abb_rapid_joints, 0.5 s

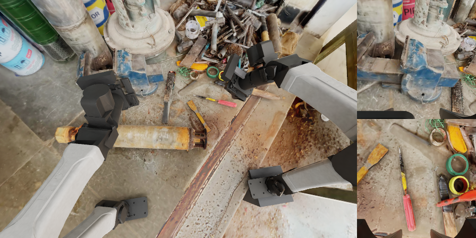R joints 11 101 81 -46 -11 -45, 386 -226 114, 36 26 -90, 82 -55 17, 46. L joints -13 78 49 5 -11 -12, 406 232 180, 92 -2 -40, 2 -99 11, 74. Camera 98 70 663, 35 -5 -94, -14 -99 0
T_ROB_R: MoveAbsJ [11.3,100.8,81.2,-46.0,-10.7,-44.6], vmax, fine, tool0;
T_ROB_R: g_MoveTo 45.6;
T_ROB_L: MoveAbsJ [-13.5,78.0,49.3,4.7,-11.2,-11.7], vmax, fine, tool0;
T_ROB_L: g_MoveTo 74.0;

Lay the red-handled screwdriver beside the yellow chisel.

T_ROB_R: MoveAbsJ [13.5,107.4,85.3,-48.6,-11.5,-49.6], vmax, fine, tool0;
T_ROB_R: g_MoveTo 45.9;
T_ROB_L: MoveAbsJ [-12.9,78.7,48.7,4.1,-11.4,-12.0], vmax, fine, tool0;
T_ROB_L: g_MoveTo 73.6;
